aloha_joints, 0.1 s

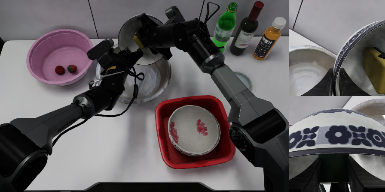R joints 32 127 -124 14 48 65, 505 26 237, 51 51 -70, -43 -55 -72, 34. L joints -36 108 -71 -79 -26 28, 484 81 196, 89 -11 -45, 17 -82 55, 8. Camera 2 1 846, 45 3 -89, 2 -100 -2
[-0.630, 1.878, -1.231, -1.377, -0.449, 0.480, 0.08, 0.555, 2.218, -2.160, 0.240, 0.839, 1.128, 0.35]

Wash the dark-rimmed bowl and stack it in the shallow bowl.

[-0.640, 1.880, -1.235, -1.390, -0.458, 0.482, 0.00, 0.581, 2.147, -2.050, -0.024, 0.739, 1.337, 0.00]
